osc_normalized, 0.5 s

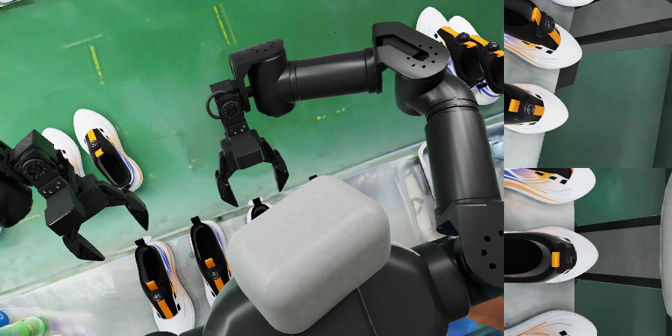R 203 5 195, -73 0 -68, 0 100 0, 92. L 200 280 283, -70 -18 -69, -26 97 1, 92. Camera 143 44 1113, 14 -5 -99, -34 -94 0

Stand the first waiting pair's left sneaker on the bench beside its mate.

done
